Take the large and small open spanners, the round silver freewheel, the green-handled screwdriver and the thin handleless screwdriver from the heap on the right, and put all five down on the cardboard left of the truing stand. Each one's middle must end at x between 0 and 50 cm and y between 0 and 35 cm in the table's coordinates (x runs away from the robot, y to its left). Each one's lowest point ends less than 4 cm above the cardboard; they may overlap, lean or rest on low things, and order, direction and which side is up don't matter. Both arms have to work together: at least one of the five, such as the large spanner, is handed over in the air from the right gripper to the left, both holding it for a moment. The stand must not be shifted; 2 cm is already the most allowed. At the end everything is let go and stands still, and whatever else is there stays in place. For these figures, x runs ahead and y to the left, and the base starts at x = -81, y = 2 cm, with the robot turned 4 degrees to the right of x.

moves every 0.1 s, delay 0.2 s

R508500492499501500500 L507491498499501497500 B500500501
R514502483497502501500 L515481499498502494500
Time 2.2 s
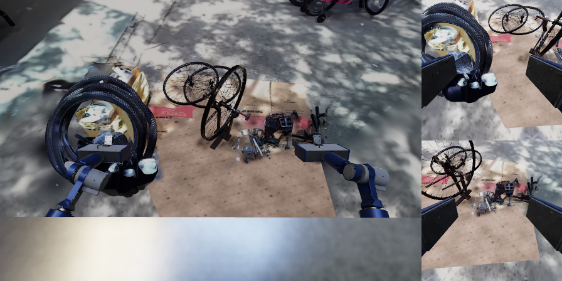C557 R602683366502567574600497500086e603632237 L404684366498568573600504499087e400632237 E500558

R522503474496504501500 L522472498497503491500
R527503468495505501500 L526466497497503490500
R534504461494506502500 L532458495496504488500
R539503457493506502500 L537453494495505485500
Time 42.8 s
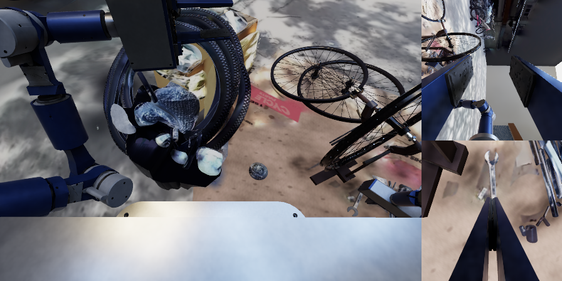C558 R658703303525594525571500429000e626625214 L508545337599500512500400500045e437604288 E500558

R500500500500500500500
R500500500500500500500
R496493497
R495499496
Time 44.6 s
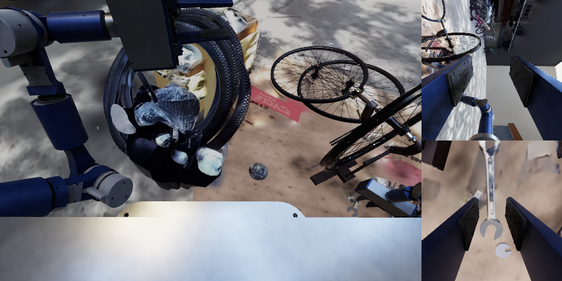C558 R666720308516597518574500433032e630625229 L508545337599500512500400500045e437604288 E500558

R500502502
hold
hold
hold
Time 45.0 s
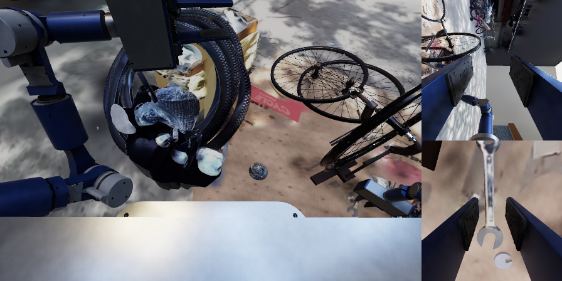C558 R667724309515597517575500433032e630625232 L508545337599500512500400500045e437604288 E500558

R500502500
R499505500
R499505500
R499505500
R498505500
R498505501
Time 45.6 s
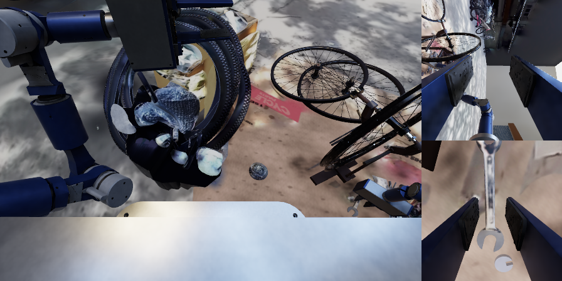C558 R667725309515597517575500433032e630625233 L508545337599500512500400500045e437604288 E500558

R499505501
R499505500499499500500
R499505500
R499504501
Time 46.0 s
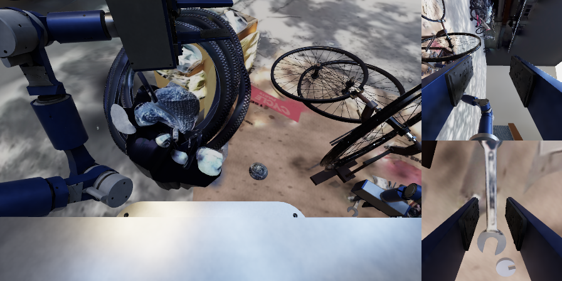C558 R666726309515597517575500433032e630625234 L508545337599500512500400500045e437604288 E500558

R500504500
R500503500
R500502500
R500502500
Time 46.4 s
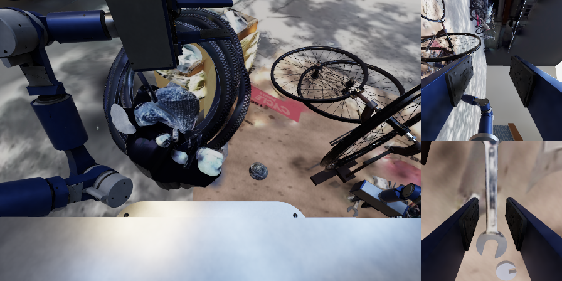C558 R666728309515597517575499434032e629625235 L508545337599500512500400500045e437604288 E500558

R500502500
R500502500
R500503500
R500503500
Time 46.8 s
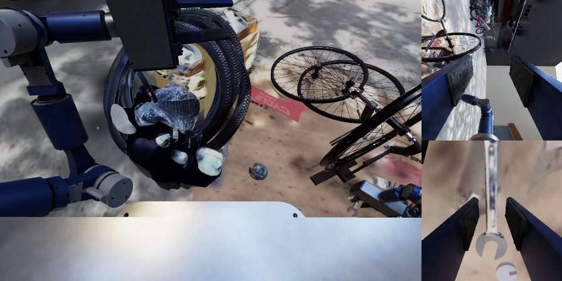C558 R666729309515597517575499434032e629625235 L508545337599500512500400500045e437604288 E500558

R500500500
hold
hold
hold
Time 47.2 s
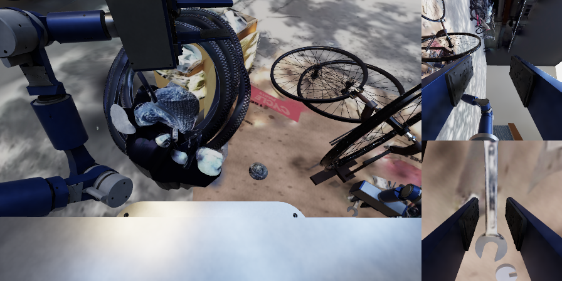C558 R666729310515597517575499434032e629625236 L508545337599500512500400500045e437604288 E500558

R500501500500500500468
R500501500500500500468
R500500500500500500487
R500500500500500500487
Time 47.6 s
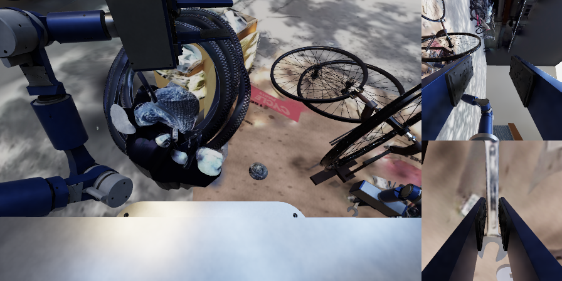C558 R666729310515597517575500434014e629625236 L508545337599500512500400500045e437604288 E500558

R500500500500500500487
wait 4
R500493500
R500485500
R498475499
R497467497501500499490
R490461488502503497490
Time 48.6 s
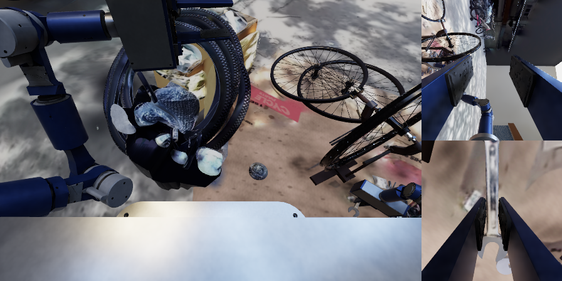C558 R665725309515598516575500434014e630625233 L508545337599500512500400500045e437604288 E500558

R482457481504505496490
R475460474505505495490
R471465469505507494490
R473471472505506495490
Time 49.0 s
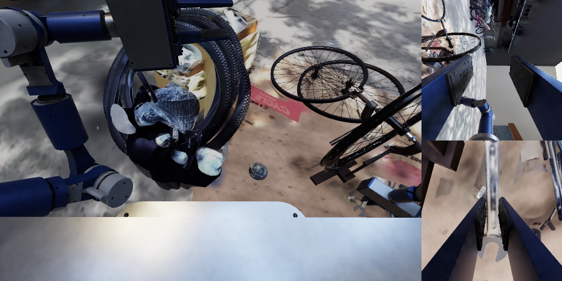C558 R661710306519596520573500431014e630624221 L508545337599500512500400500045e437604288 E500558

R478475477504505496490
R484481483503504497490
R487486487503503498490
R494493493
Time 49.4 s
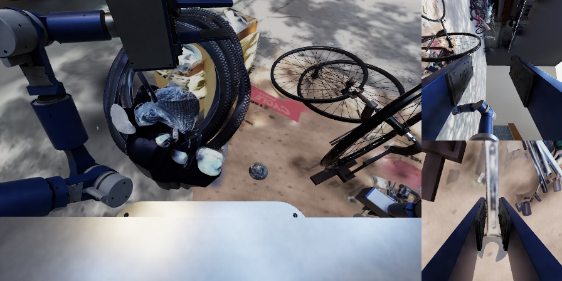C558 R649696294528593524566499425014e621624204 L508545337599500512500400500045e437604288 E500558

R498499498
hold
hold
hold
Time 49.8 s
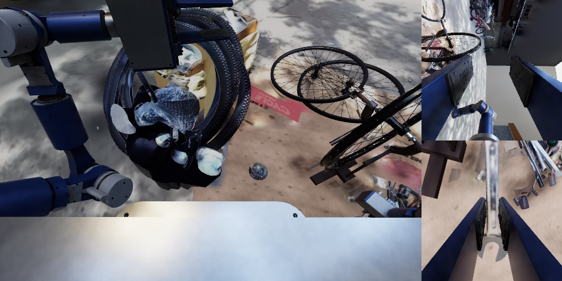C558 R646693291530592525564500423014e617624200 L508545337599500512500400500045e437604288 E500558

B503496497
B505491494
B507487492
B508484492
B508483491
B508483490
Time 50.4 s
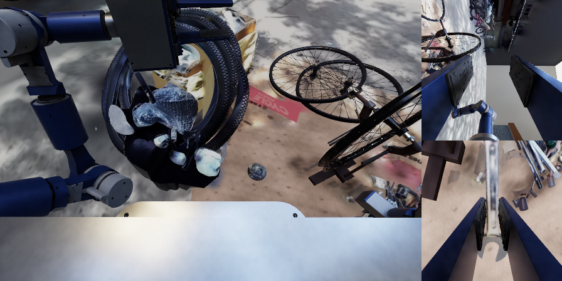C558 R641691290530592525563500422014e611621200 L503542338599500510500400500045e431601291 E500558

B508482490
B508482490
B508482490
B508482490
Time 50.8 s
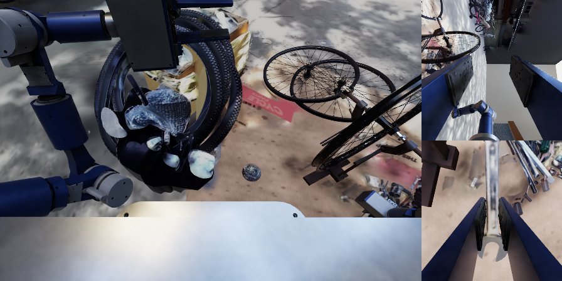C558 R649693292530592525564500423014e620623201 L511544339599500511500400500045e440603291 E500558

B508483490
B508483490
B509483490
B509483490
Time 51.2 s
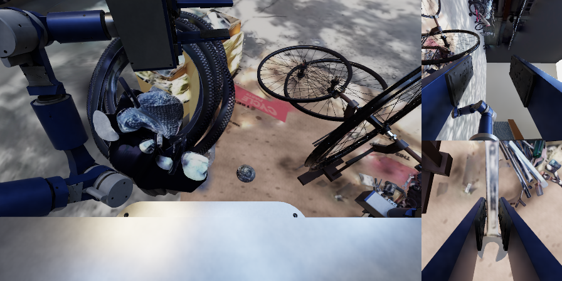C558 R647691289530592525563500423014e617621198 L509543336599500511500400500045e437601288 E500558

B509483490
B508482490
B508482490
B508482490
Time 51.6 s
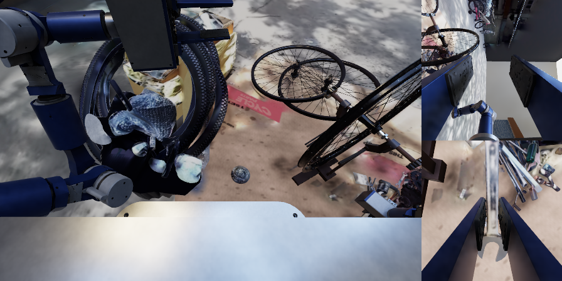C558 R645692293530592525565500424014e617623202 L507544338599500512500400500045e436603289 E500558

B508483490
B508483490
B508483490
B508483490
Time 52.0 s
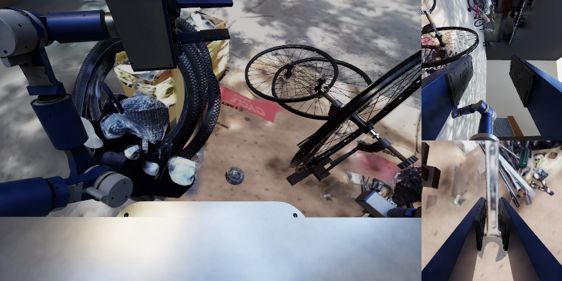C558 R648694292530592525564500423014e619625201 L510546338599500512500400500045e438605290 E500558

B509483490
B509483490
B509482490
B508482490
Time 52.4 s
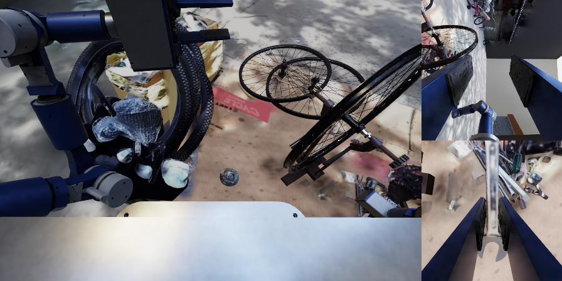C557 R647692296530592525564500424014e618622205 L508543341599500512500400500045e437602293 E500558

B508482490
B508483490
B508483490
B509483490
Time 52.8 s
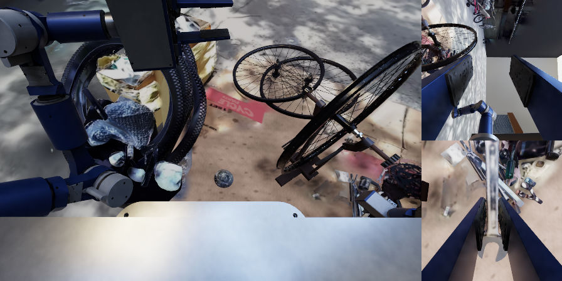C557 R649695295530592525565500424014e620626204 L511547341599500512500400500045e439606292 E500558

B509483490
B509482490
B508482490
B508482490
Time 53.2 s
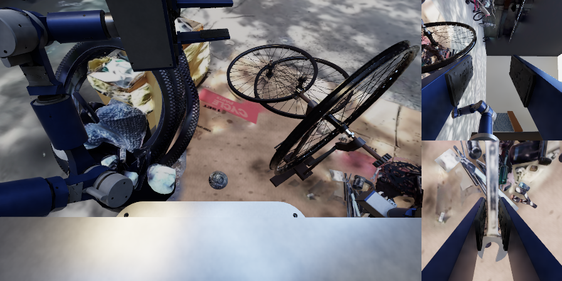C558 R646691291530592525564500423014e617621200 L508542338599500511500400500045e436601289 E500558

B508483490
B508483490
B509483490
B509483490
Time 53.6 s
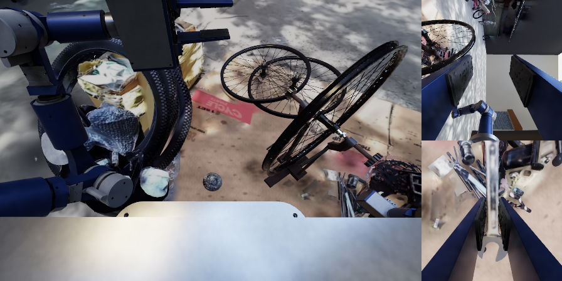C558 R647692296530592526565500424014e619622205 L508544340599500513500400500045e437602291 E500558

B509483490
B508483490
B508483490
B508483490
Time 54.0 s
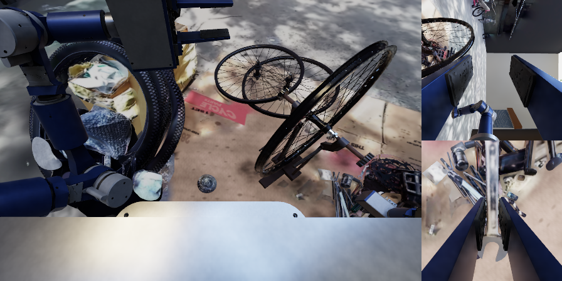C557 R646695295530592525563500422014e615625205 L508546343599500510500400500045e436605295 E500558

B508482490
B509482490
B509482490
B509483490
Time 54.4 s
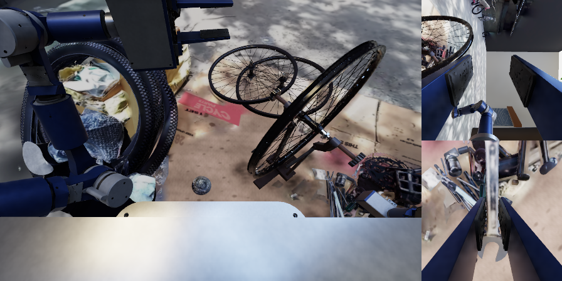C557 R648693298530592525565500424014e619623206 L509544343599500512500400500045e438603294 E500558

B509483490
B508483490
B508483491
B508483490
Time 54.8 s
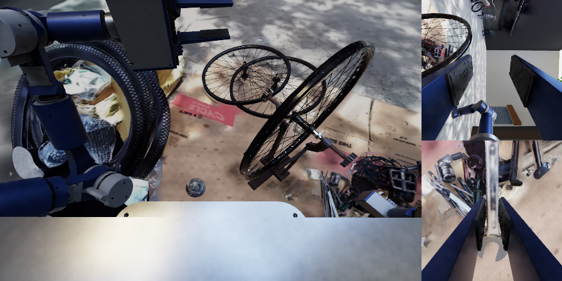C557 R649689296530592525564500423014e619620204 L510541342599500512500400500045e439600293 E500558

B508483490
B509483490
B509483490
B509482490
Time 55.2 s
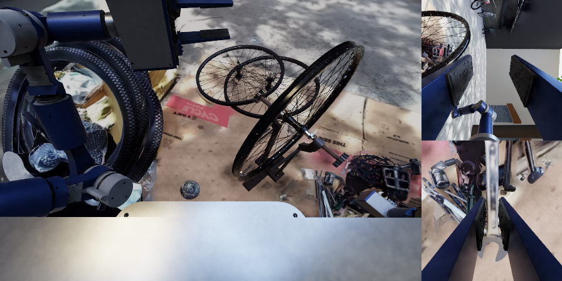C558 R646691292530592525564500423014e616621201 L508543338599500511500400500045e436601290 E500558

B508482490
B508482490
B508483490
B509483490
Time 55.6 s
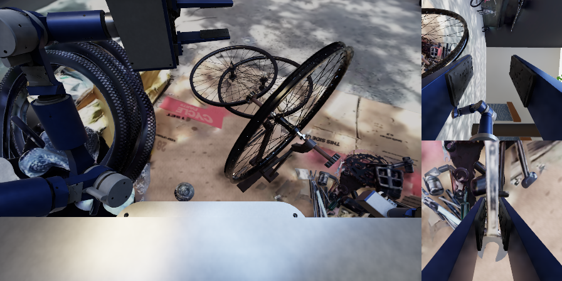C557 R645692294530592525564500423014e616622203 L507543340599500511500400500045e436602292 E500558

B509483490
B509483490
B509483490
B508483490
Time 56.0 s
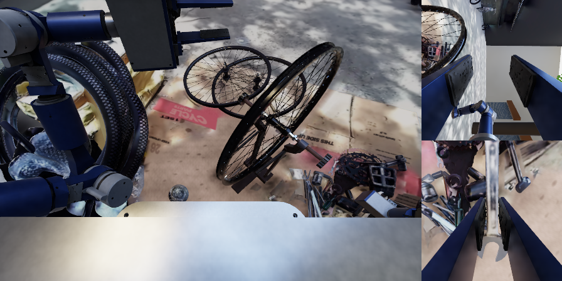C557 R648694297530592526565500424014e620625205 L509546341599500513500400500045e438605291 E500558

B508483490
B508483490
B509483490
B509483490
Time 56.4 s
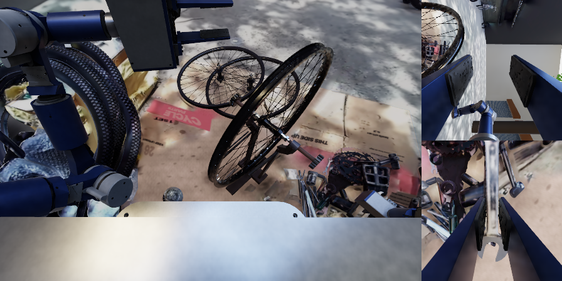C557 R646692293530592525564500423014e616622202 L508543340599500511500400500045e436602292 E500558

B509483490
B509483490
B508483490
B508483490
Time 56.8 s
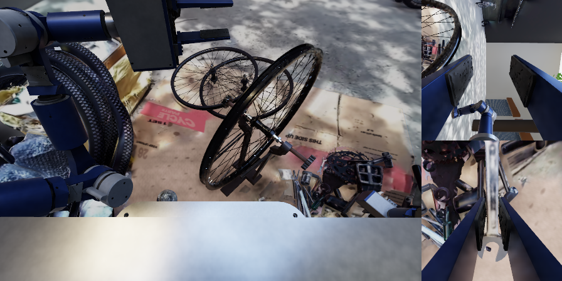C558 R648694295530592526565500424014e620625203 L509546339599500513500400500045e438605290 E500558

B508482490
B509482490
B509482490
B509483490
